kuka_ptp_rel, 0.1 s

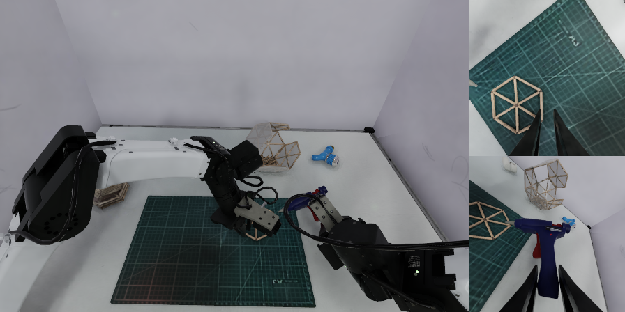R joints 61 74 21 10 48 -1, 248 -219 102, 89 5 -45, 31 -79 53, 30. L joints -52 133 108 -53 19 71, 261 -24 44, -13 -35 -93, -83 55 -9, 19. Camera -86 4 589, 76 0 -65, 2 -100 2

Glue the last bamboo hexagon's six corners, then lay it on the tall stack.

R: GRIP(0.0)
L: PTP_REL {A1 0.03, A2 -0.04, A3 -0.16, A4 0.18, A5 0.00, A6 0.06}
L: GRIP(19.4)
